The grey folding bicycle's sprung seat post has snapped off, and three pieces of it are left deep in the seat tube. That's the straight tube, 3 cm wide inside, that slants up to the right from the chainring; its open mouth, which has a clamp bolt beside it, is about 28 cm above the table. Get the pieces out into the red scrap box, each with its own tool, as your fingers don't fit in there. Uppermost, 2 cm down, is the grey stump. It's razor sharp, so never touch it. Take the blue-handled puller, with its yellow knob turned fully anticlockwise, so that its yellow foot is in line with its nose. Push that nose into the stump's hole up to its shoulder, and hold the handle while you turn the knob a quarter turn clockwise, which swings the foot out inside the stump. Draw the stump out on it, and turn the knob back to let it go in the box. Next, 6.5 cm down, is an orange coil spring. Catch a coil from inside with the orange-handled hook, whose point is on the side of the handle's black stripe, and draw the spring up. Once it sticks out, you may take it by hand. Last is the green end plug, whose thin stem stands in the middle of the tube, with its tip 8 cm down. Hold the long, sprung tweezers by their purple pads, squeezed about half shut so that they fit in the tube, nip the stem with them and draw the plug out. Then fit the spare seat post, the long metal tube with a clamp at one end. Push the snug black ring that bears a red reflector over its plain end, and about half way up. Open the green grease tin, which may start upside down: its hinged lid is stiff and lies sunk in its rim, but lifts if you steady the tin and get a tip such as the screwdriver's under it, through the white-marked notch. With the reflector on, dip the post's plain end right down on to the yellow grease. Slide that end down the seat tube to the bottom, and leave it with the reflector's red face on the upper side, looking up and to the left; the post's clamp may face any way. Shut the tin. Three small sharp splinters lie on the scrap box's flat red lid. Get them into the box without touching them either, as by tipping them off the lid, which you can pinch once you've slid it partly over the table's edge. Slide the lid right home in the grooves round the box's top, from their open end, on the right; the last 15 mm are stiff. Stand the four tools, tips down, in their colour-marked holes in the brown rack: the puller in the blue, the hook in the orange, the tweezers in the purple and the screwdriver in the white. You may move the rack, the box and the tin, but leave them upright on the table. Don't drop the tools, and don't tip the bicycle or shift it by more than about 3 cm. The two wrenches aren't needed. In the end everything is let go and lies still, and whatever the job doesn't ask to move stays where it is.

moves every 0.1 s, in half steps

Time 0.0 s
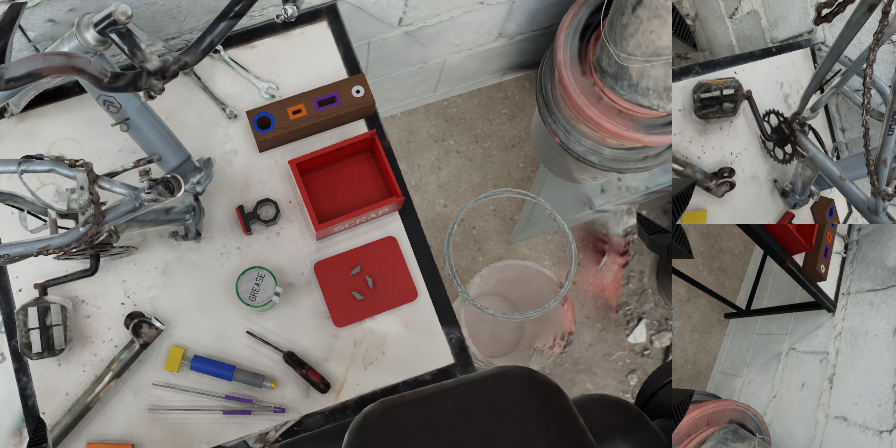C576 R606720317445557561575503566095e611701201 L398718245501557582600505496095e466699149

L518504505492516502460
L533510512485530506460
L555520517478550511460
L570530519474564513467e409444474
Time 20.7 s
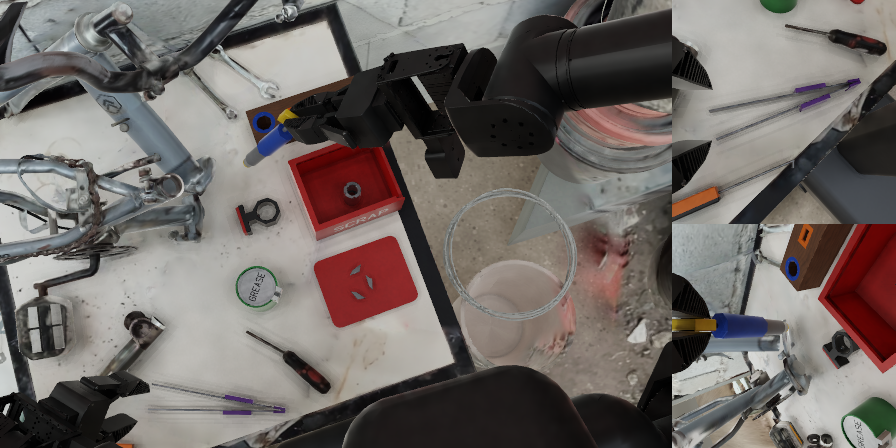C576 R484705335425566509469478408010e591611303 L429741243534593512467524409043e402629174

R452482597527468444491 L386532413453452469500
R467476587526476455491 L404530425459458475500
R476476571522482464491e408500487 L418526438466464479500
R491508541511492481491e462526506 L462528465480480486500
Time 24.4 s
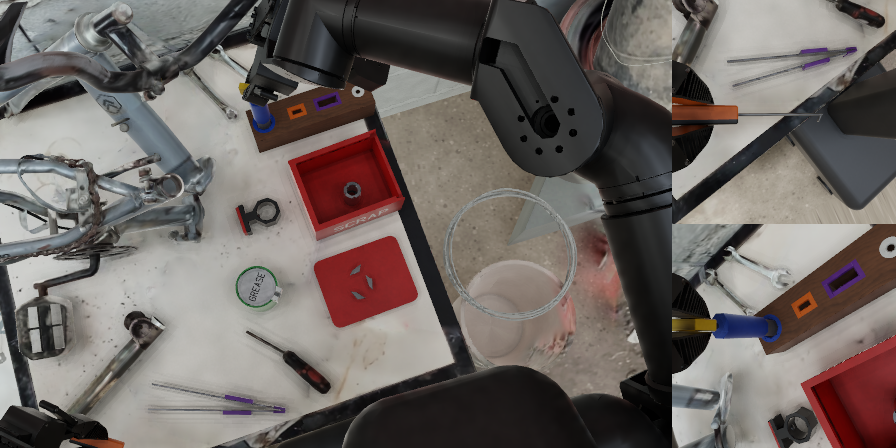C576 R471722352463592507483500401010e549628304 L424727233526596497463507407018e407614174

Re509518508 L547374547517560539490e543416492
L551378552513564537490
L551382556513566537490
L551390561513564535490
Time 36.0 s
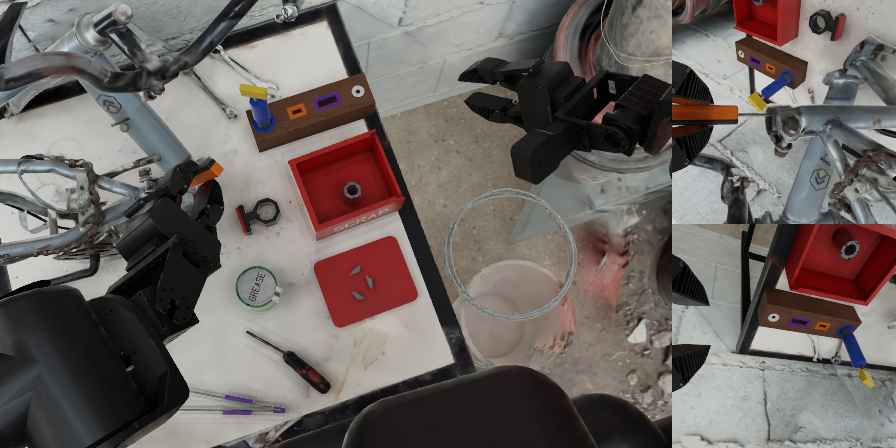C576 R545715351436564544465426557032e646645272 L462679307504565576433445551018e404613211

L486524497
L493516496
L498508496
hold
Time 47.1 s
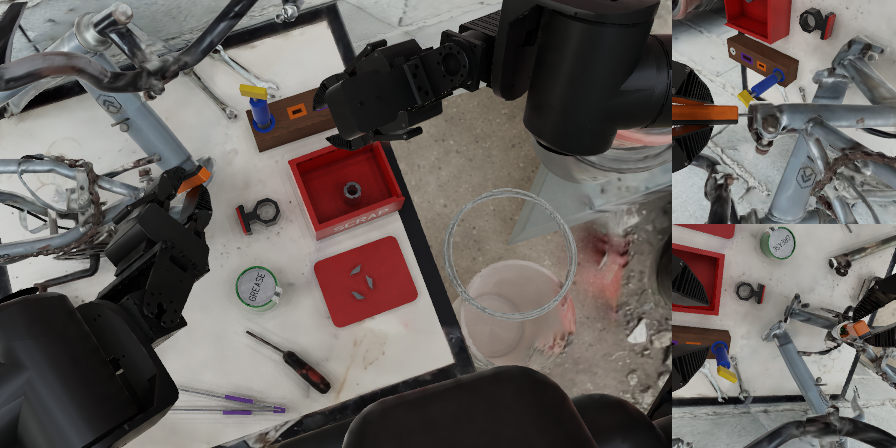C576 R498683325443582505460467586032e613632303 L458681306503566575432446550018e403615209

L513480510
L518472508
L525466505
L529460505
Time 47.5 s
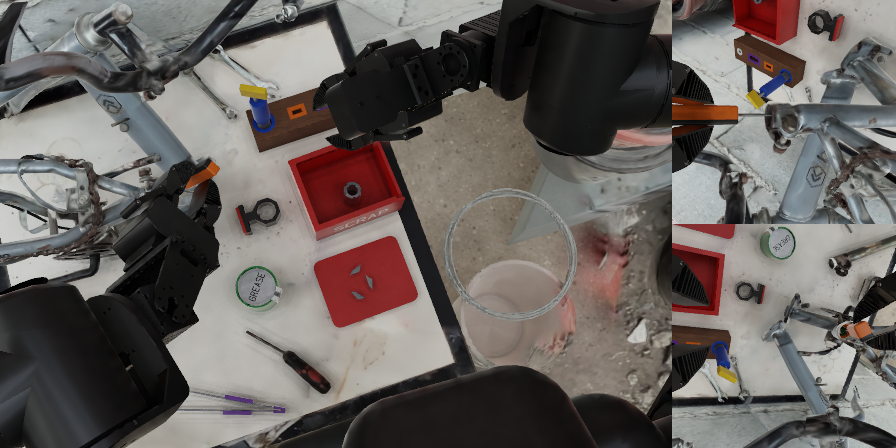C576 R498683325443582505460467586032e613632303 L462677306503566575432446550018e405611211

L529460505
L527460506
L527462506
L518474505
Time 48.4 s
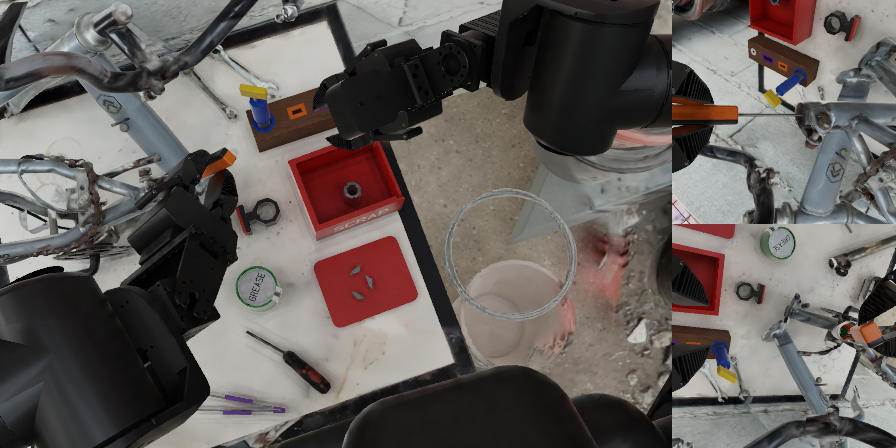C576 R498683325443582505460467586032e613632303 L467670307503565576432446549018e408605213

L503496502
hold
hold
hold
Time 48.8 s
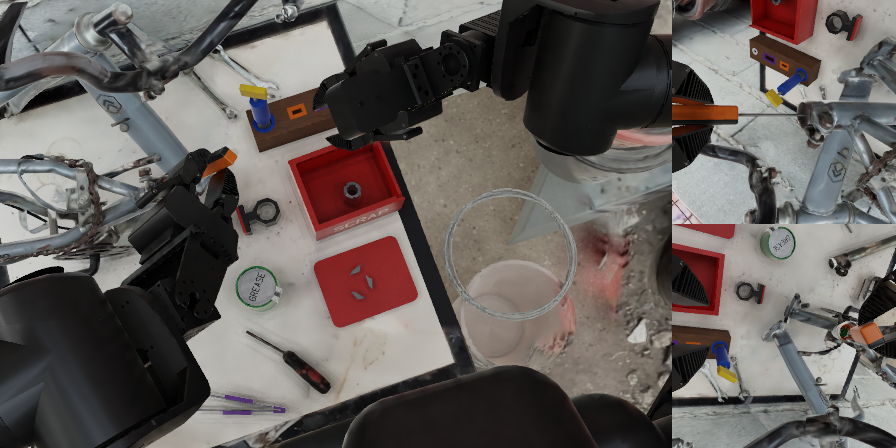C576 R498683325443582505460467586032e613632303 L467670307503565576432445549018e409605213

hold
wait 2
R523516508497506498500 L510486499
R546532519492512498500 L522472498
R578560528483520497500 L527462501
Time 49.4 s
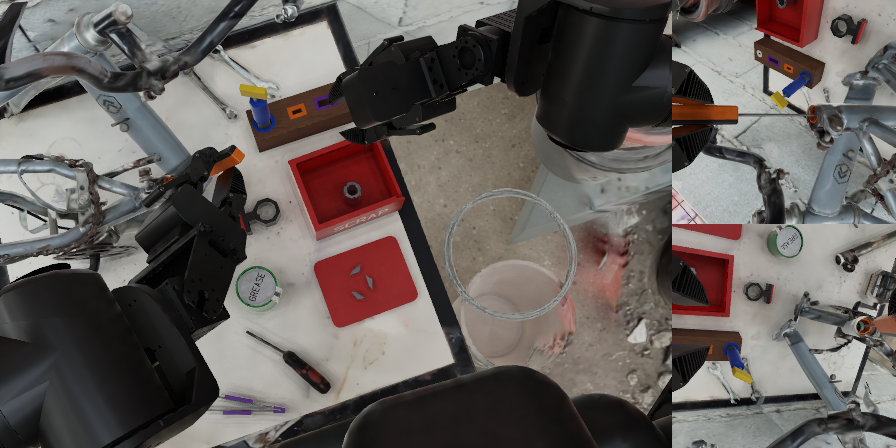C576 R504687328444583506465470589032e617634301 L470667307503565576432446550018e410602214

R596576534478524499500 L526462503
R606582539477530501500 L530458503
R606582539477532503500 L533456503
R606582539477534508500 L536450502
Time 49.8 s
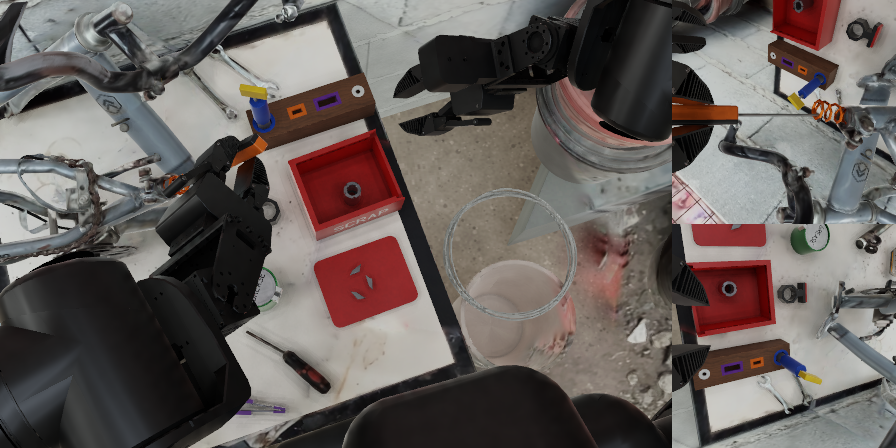C576 R524702336443582505485484597032e631640292 L477659307503566575432446550018e416595215

R609584539477534508500 L538448501
R606582539479536509500 L533452503
R601578536480536512500 L526462503
R578560525485526510500 L513480501
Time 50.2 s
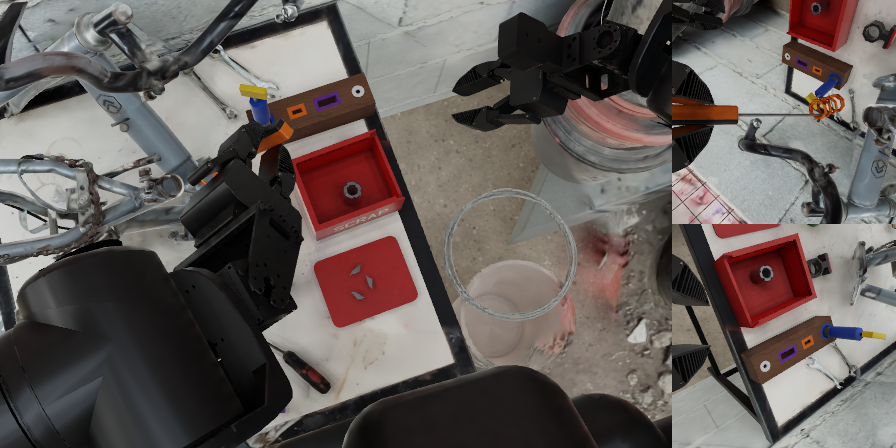C576 R542714344438578508507496600032e639644283 L483651307503565576432446549018e421589216

R556544518490518506500 L504492500
R524522507495510504500
R509512500
R499504497
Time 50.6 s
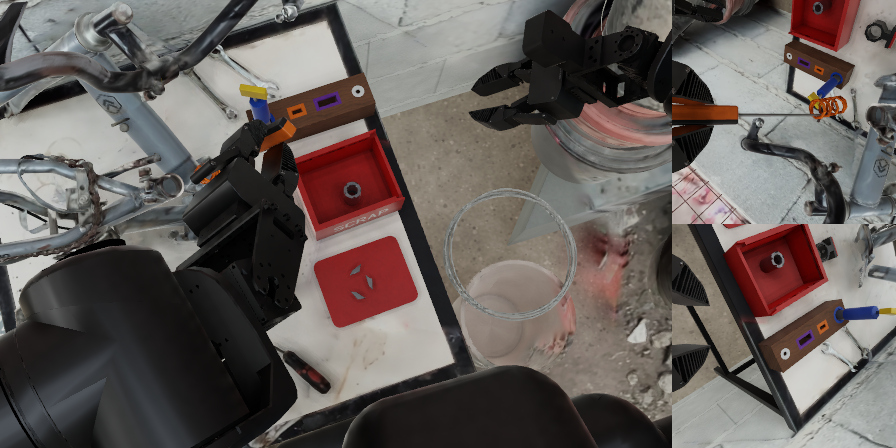C576 R549720347436576511516500599032e642645280 L483650307503565576432446549018e422589216

R498502496
R498502495
R498502495
R499502497
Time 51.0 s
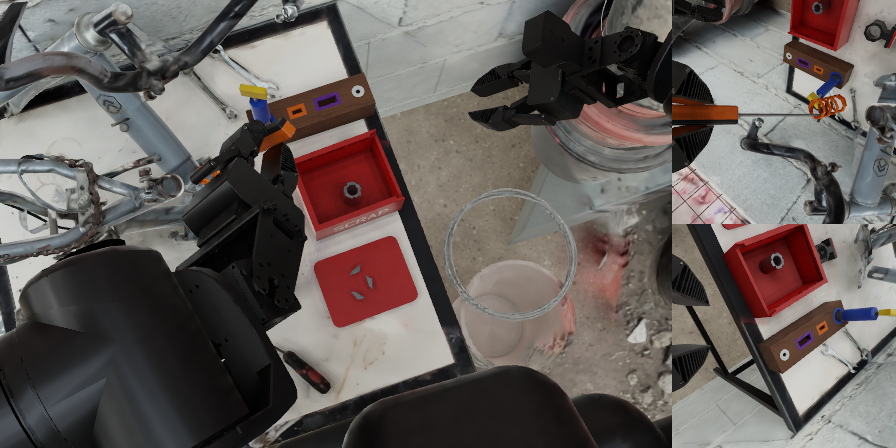C576 R549720346436576510516500599032e642645280 L483650307503565576432446549018e422589216

hold
hold
hold
hold
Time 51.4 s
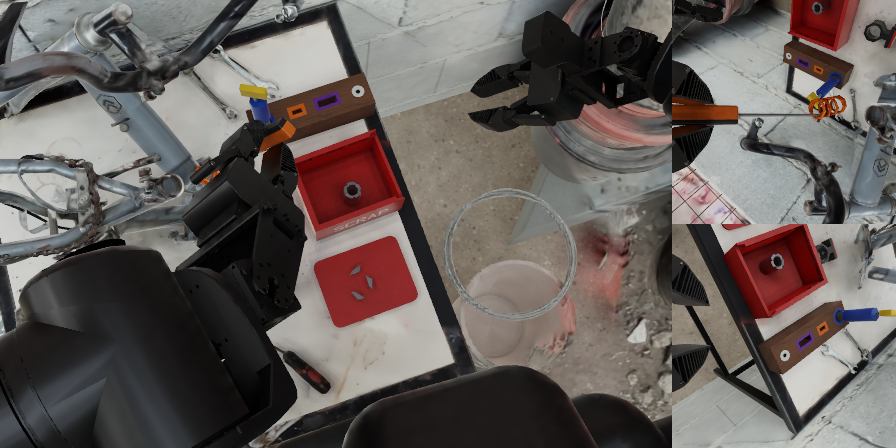C576 R549720346436576510516500599032e642645280 L483650307503565576432446549018e422589216

hold
L515518518498504495490
L530534533498508487490
L550568554497512473490
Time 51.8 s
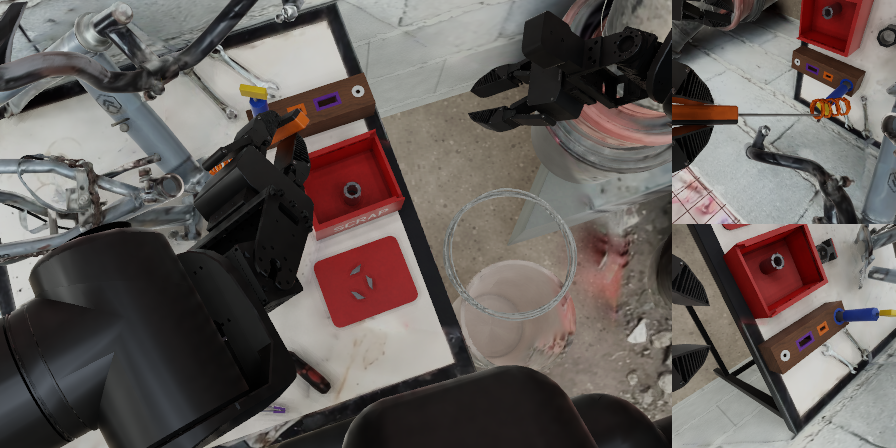C576 R549720346436576510516500599032e642645280 L488654312511564576431450552018e421593221

L566588567498514462490
L566614562496512454490
L564620557494508450490
L550634546491500451490
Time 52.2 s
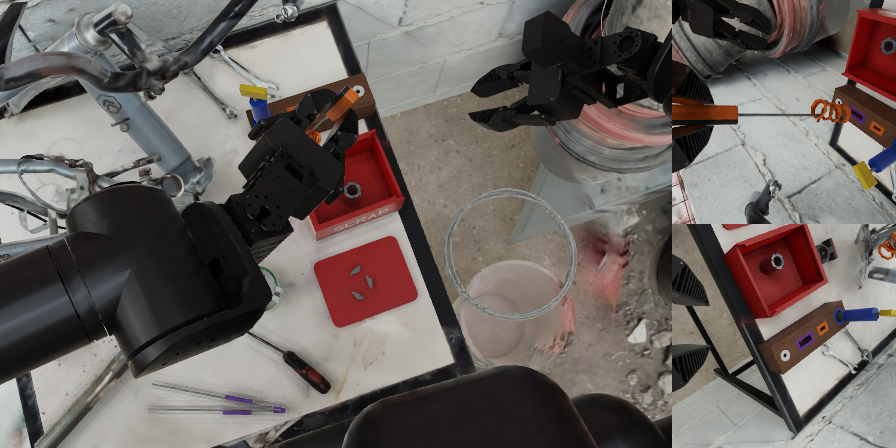C576 R549720346436576510516500599032e642645280 L502673326536556574423473558018e415610235

L536638546491492451490
L522638535488484456490
L512632527486480464490
L507608513490488481490
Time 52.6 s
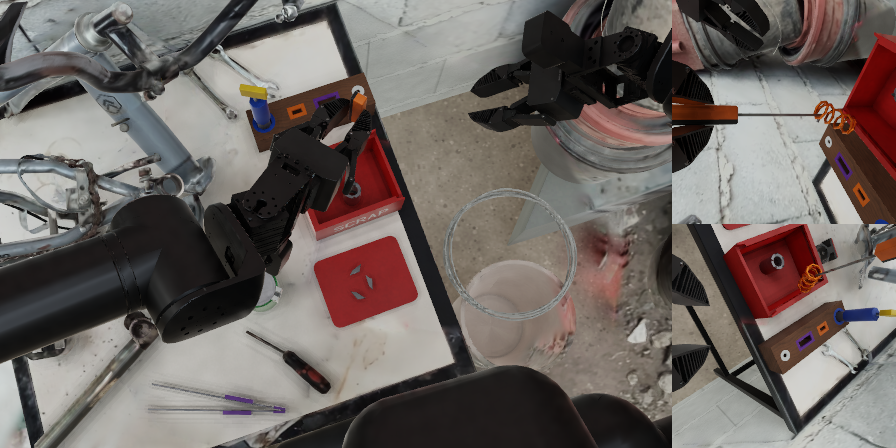C576 R549720346436576510516500599032e642645280 L506697333543549575414499550018e414631244

L502592501496496495490
L499578497
L499580497
L499572497
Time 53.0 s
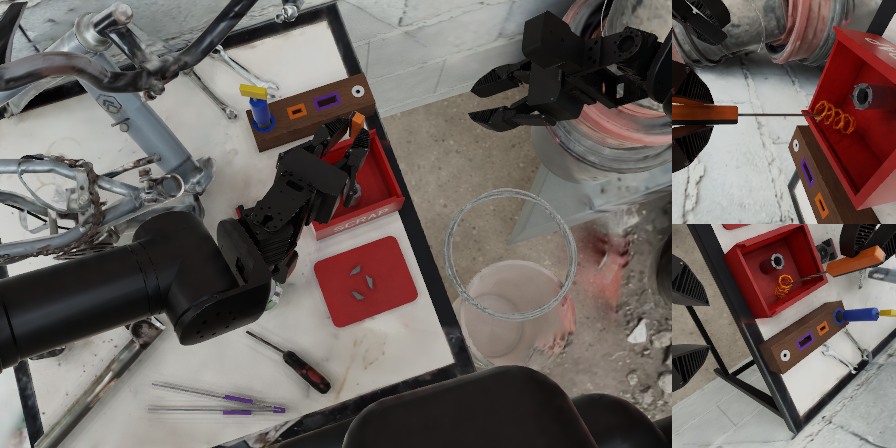C576 R549720346436576510516500599032e642645280 L506712334543549576413500550018e415641247

L499564497
L499536497
L499516497
hold
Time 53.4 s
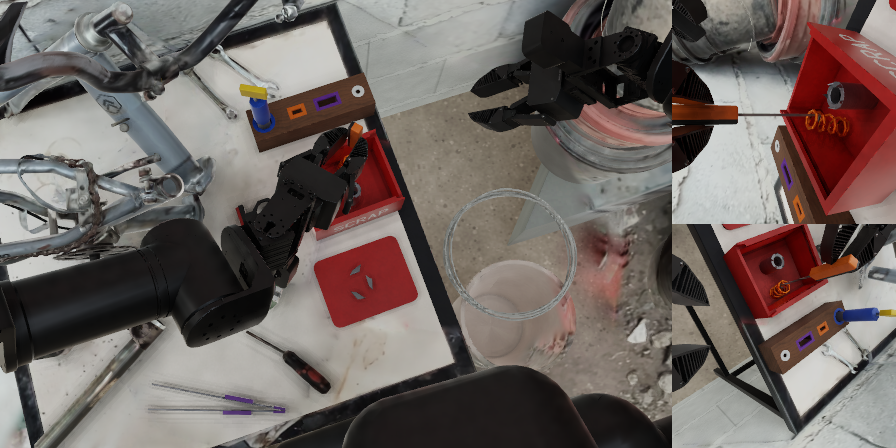C576 R549720346436576510516500599032e642645280 L506718333543550575413500549018e416644249

hold
hold
L507500495
L514502492
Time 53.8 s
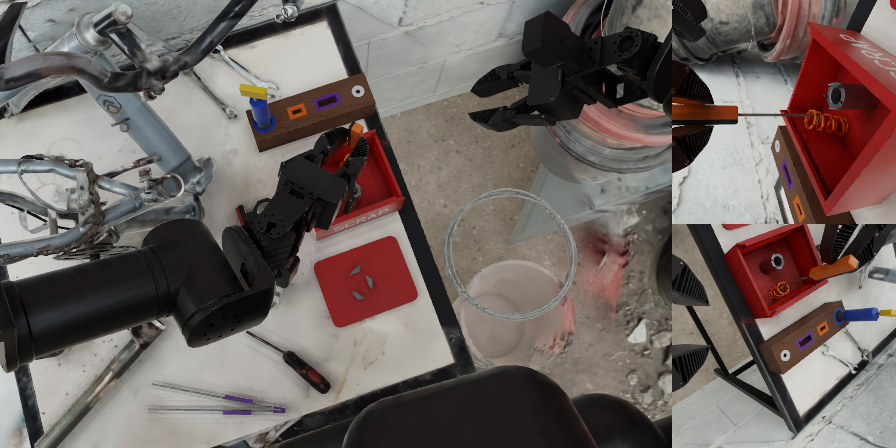C576 R549720346436576510516500599032e642645280 L506718333543550575413500549018e416644249

L511486493
L505472496
L500450500
L500438500
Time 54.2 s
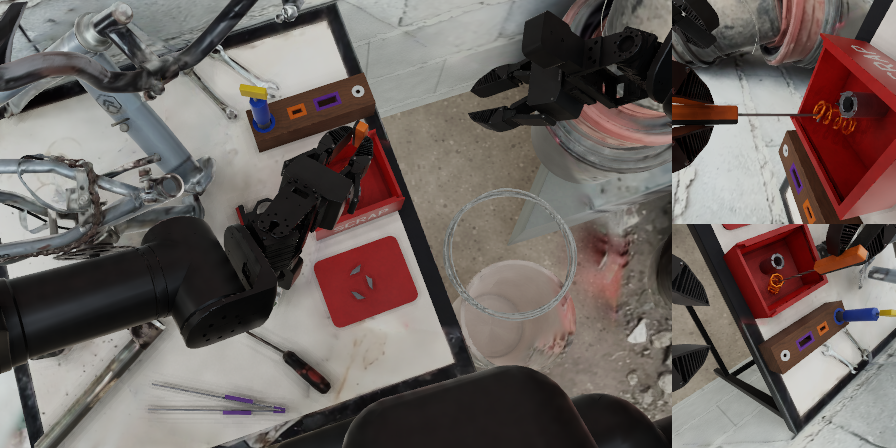C576 R549720346436576510516500599032e642645280 L508713332543550575413501549018e416641248

L502434501
L499440502
L500466500
L500486500
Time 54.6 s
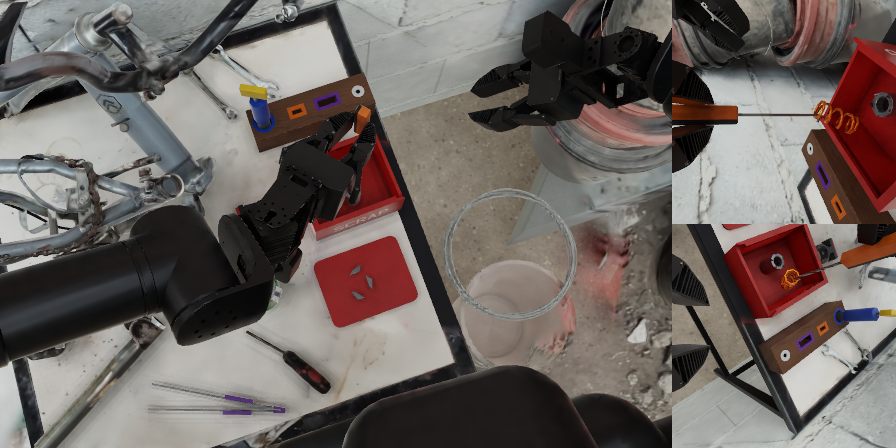C576 R549720346436576510516500599032e642645280 L508703333543550575413500550018e415636247

hold
hold
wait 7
L500522500
L502542501
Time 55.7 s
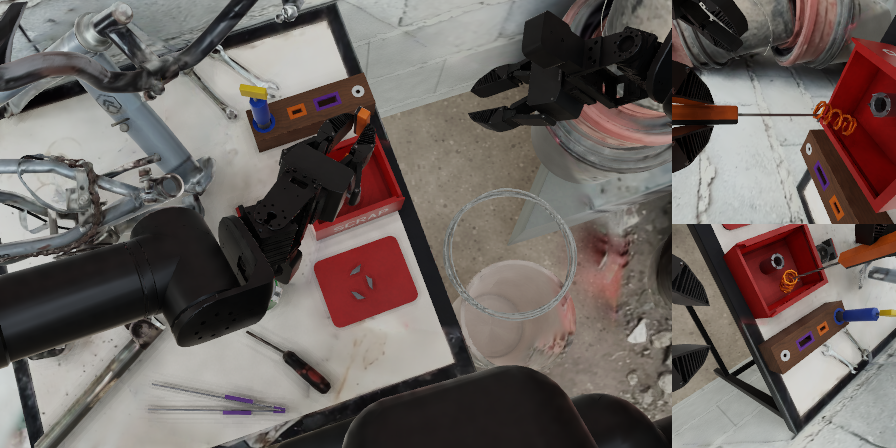C576 R549720346436576510516500599032e642645280 L508704333543549576413500550018e415636247

L503558499
L504556500
L503544499
L500532500
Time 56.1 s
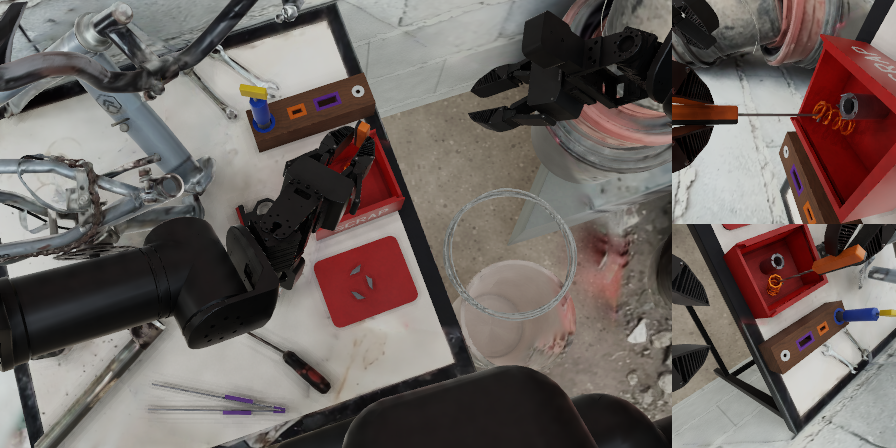C576 R549720346436576510516500599032e642645280 L508715332543550575413500549018e416642249

L493518505
L489514507
L488510509
L490512506
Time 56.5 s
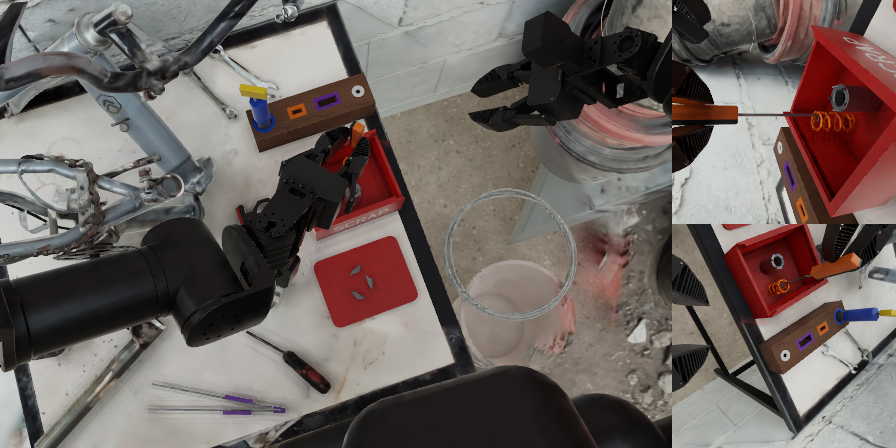C576 R549720346436576510516500599032e642645280 L506718333543550575413500550018e416643249

L496506502
L503502499
L503486499
L503472499
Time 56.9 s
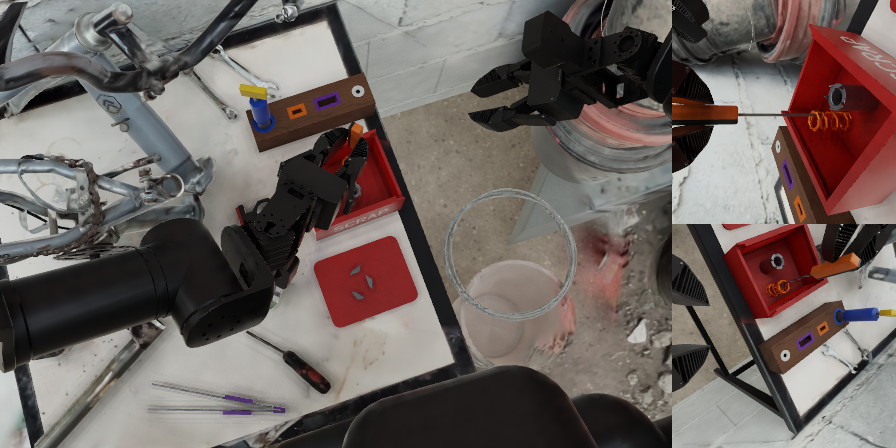C576 R549720346436576510516500599032e642645280 L506717333543550575413500549018e416643248

L502452504
L501442503
L502436504
L502438501
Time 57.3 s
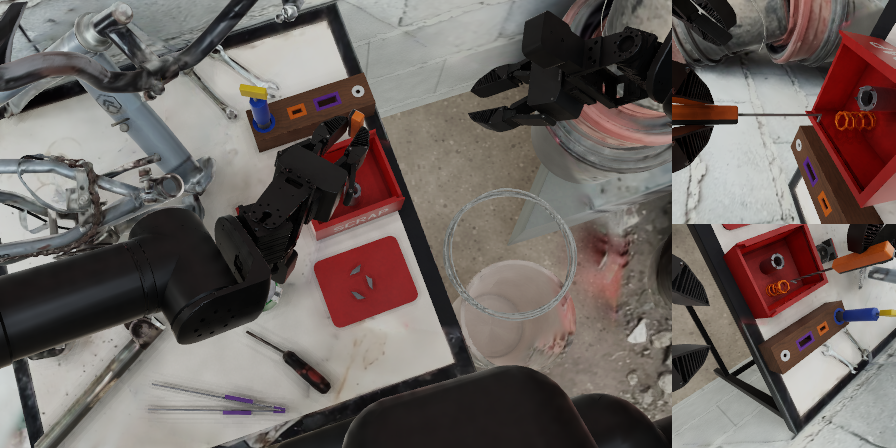C576 R549720346436576510516500599032e642645280 L506707333543550575413501549018e415637247

L502462501
L502484501
hold
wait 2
L490504510503488499490
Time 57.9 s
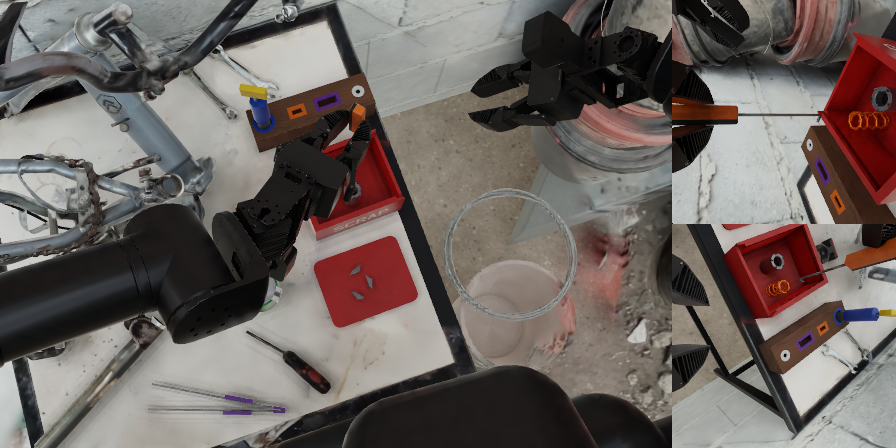C576 R549720346436576510516500599032e642645280 L505703334541549576412500548018e415635247

L479508520506474501490
L473516528507458499490
L466518536508446498490
L460524537502440497490
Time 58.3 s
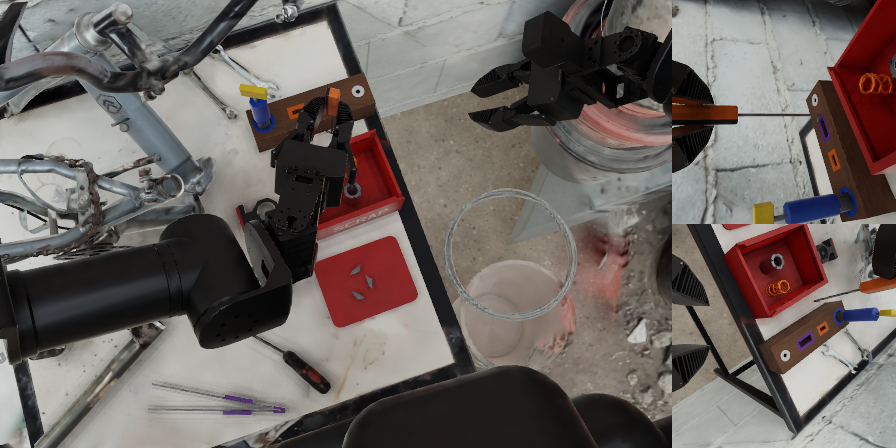C576 R549720346436576510516500599032e642645280 L498705340518545587402498521018e418641251

L460524539498438496490
L462518538496440495490
L466518536491442495490
L474516538493460496490
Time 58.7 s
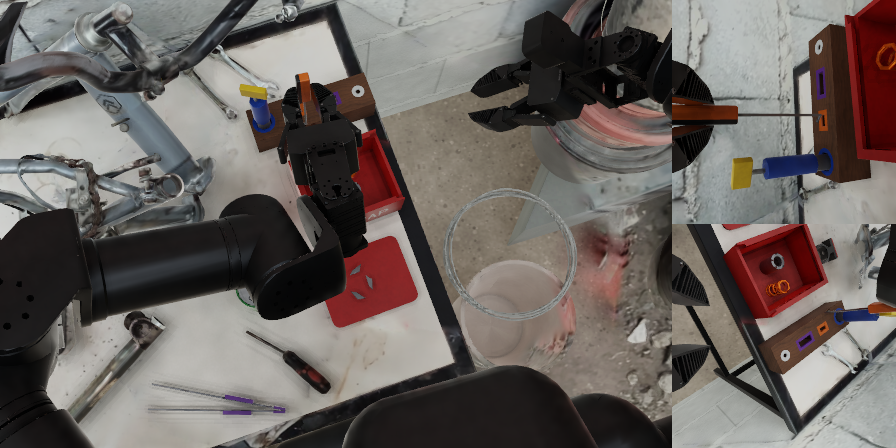C576 R549720346436576510516500599032e642645280 L489710348477549584403500474018e430649260

L484512541498480496490
L482514540498490499490
L487514539
L492508523
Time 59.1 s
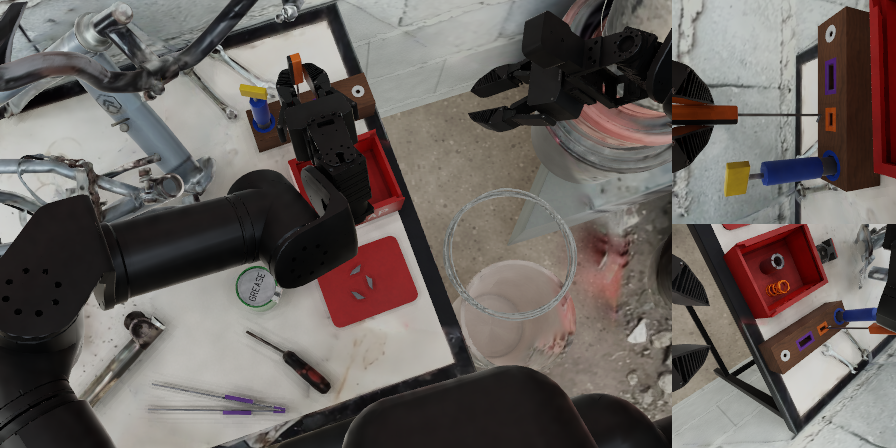C576 R549720346436576510516500599032e642645280 L486712355472550582405500468018e434650263

L496504507
hold
hold
L500510500
L500518500
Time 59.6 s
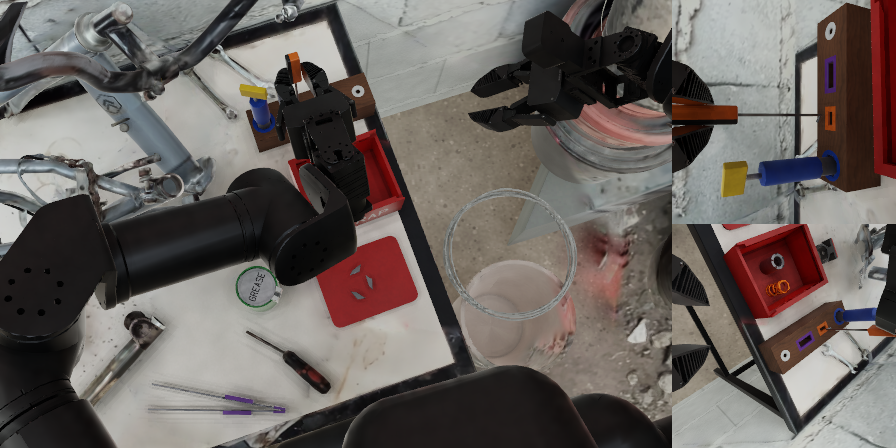C576 R549720346436576510516500599032e642645280 L486713356472551582405500468018e435651263

L501520498
L501518498
L500516500
L499516502
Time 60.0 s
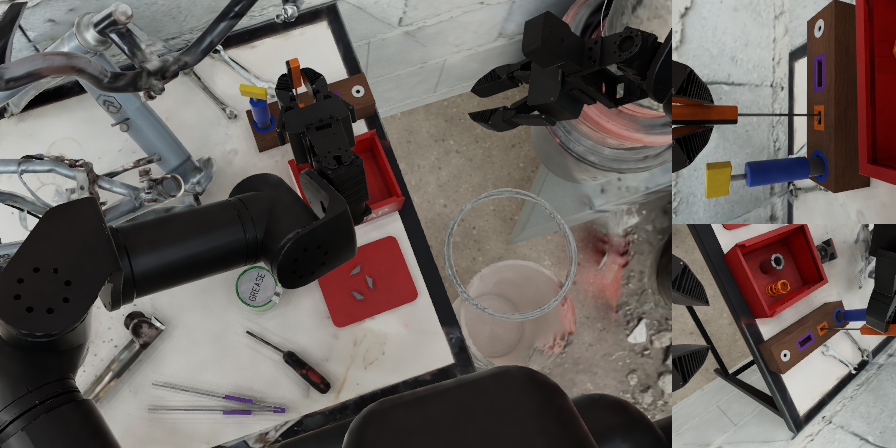C576 R549720346436576510516500599032e642645280 L485717355472551582405500468018e435653263

L502508501
L502502501e499512497
Le498510496
hold
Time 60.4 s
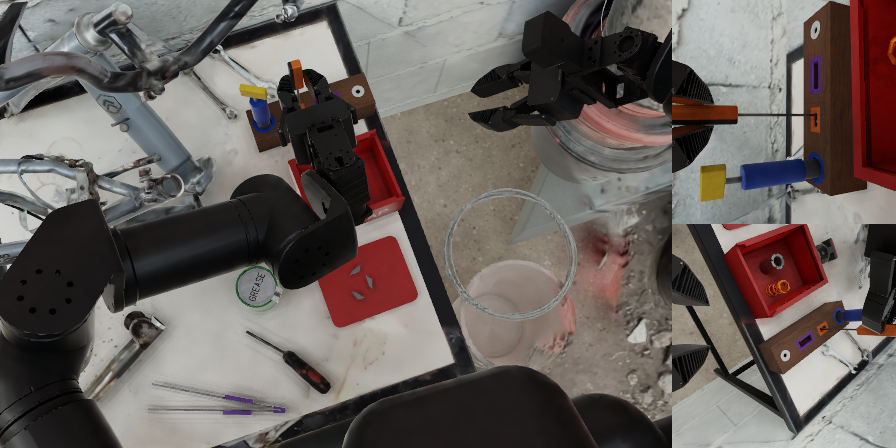C576 R549720346436576510516500599032e642645280 L486718356472551582405500468018e435655263

hold
hold
L497516501
L497534501
L501544498
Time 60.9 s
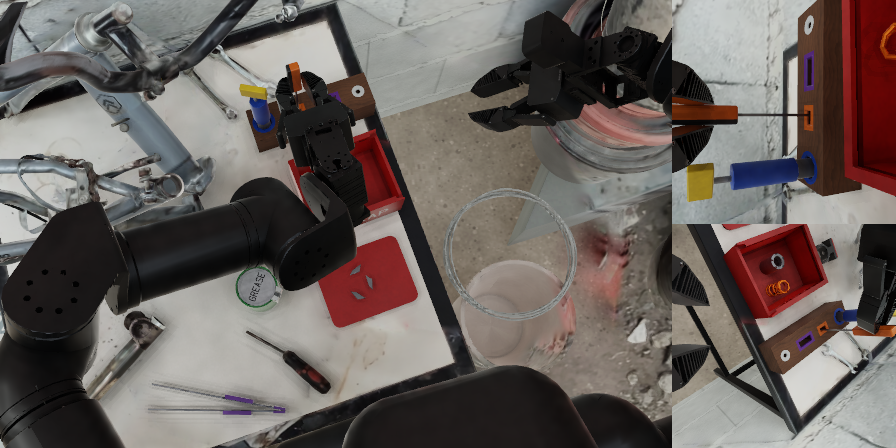C576 R549720346436576510516500599032e642645280 L485720356472550582405500467018e436656263

L504540498
L506528501500500504490
L506522501498500508490
L506512501
